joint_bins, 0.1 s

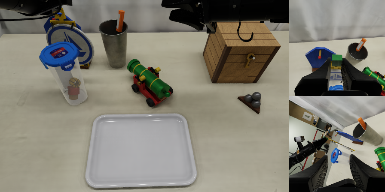R joints 8 102 -73 88 53 -48, 418 -51 280, 40 87 -28, 34 -42 -84, 39. L joints -9 93 -69 -13 17 9, 467 220 259, 80 -16 -57, -15 -99 8, 17. Camera 20 10 484, 63 -1 -78, 1 -100 2

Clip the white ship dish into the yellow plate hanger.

128 128 128 128 128 128 103 131 130 131 131 125 126 0
